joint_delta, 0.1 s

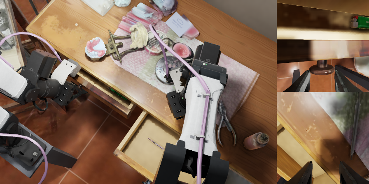R joints 17 110 79 -61 -3 -36, 324 -120 68, -5 5 -100, 80 -59 -7, 33. L joints 6 96 7 24 20 -2, 214 196 -54, 43 -30 -85, -1 -94 33, 31. Camera 92 -133 887, 24 16 -96, 56 -83 0

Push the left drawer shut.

R433514543476519458499 L475575486671472450497
